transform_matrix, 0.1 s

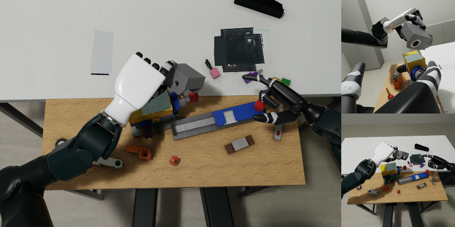R 458 -136 240, -12 99 9, 96 14 -24, 91, tips 13 41 188, 32 147 186, 7 87 132, -14 98 127, -34 112 121. L 506 51 255, 50 -57 -65, 63 -28 73, 53, tips 9 92 189, -1 147 196, 15 94 146, 37 102 140, 57 114 131. Camera 180 39 1017, 29 0 -96, 1 -100 0
right matrix: 0.245 0.962 -0.122 0.458 -0.057 0.140 0.989 -0.136 0.968 -0.235 0.089 0.240; gripper: 0.091; thumb: 0.013 0.041 0.188; index: 0.032 0.147 0.186; middle: 0.007 0.087 0.132; ring: -0.014 0.098 0.127; little: -0.034 0.112 0.121
left matrix: 0.597 0.626 0.501 0.506 0.773 -0.283 -0.568 0.051 -0.214 0.727 -0.653 0.255; gripper: 0.053; thumb: 0.009 0.092 0.189; index: -0.001 0.147 0.196; middle: 0.015 0.094 0.146; ring: 0.037 0.102 0.140; little: 0.057 0.114 0.131

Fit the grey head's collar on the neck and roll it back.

right matrix: 0.352 0.914 -0.201 0.474 -0.074 0.241 0.968 -0.108 0.933 -0.326 0.153 0.248; gripper: 0.096
left matrix: 0.600 0.595 0.534 0.488 0.745 -0.175 -0.643 0.048 -0.289 0.784 -0.549 0.259; gripper: 0.003
